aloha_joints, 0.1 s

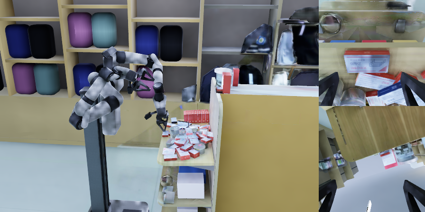R joints 40 65 125 -142 14 -51 -72, 283 -263 357, 92 2 -40, 12 94 33, 89. L joints -84 16 -91 -103 -25 -4 -64, 348 -96 33, 19 0 -98, 1 100 0, 82. Camera 477 -1755 782, -9 93 -34, 100 10 0
[-1.459, 0.280, -1.587, -1.799, -0.444, -0.066, -1.125, 0.91, 0.690, 1.130, 2.188, -2.474, 0.244, -0.884, -1.253, 0.99]

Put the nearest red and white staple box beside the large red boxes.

[-1.437, 0.269, -1.596, -1.786, -0.461, -0.055, -1.104, 0.90, 0.690, 1.130, 2.188, -2.474, 0.244, -0.884, -1.253, 0.99]
